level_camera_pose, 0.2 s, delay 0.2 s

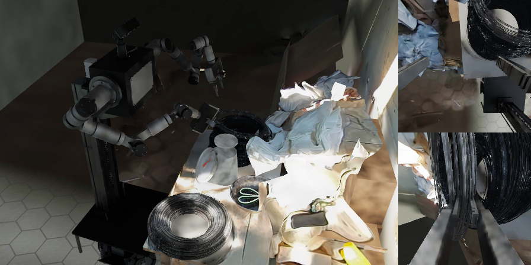R 120 1165 1764, 71 61 37, -54 79 -28, 11. L 122 1094 2036, 29 95 -10, -34 1 -94, 92. Camera 1389, 0 56 83, 100 0 0
R530791691571561537446579472011 L531773759529595490466501406092

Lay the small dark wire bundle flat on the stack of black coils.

R529797690568565534442576470001 L530773759
